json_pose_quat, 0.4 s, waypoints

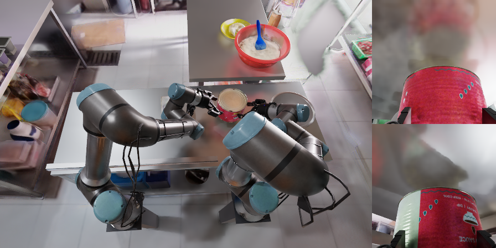R 458 -320 131, 50 58 -64, -76 65 0, 88. L 491 -202 128, 12 -75 -65, 99 17 -1, 88. Camera -113 -4 1056, 48 -1 -88, -5 -100 -2
{"right": {"position": [0.458, -0.320, 0.131], "rotation": [0.383, -0.377, 0.825, 0.175], "gripper": 0.088}, "left": {"position": [0.491, -0.202, 0.128], "rotation": [0.315, 0.585, 0.695, -0.273], "gripper": 0.088}}

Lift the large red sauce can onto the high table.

{"right": {"position": [0.516, -0.300, 0.169], "rotation": [0.387, -0.373, 0.826, 0.172]}, "left": {"position": [0.550, -0.190, 0.171], "rotation": [0.320, 0.589, 0.688, -0.278], "gripper": 0.087}}
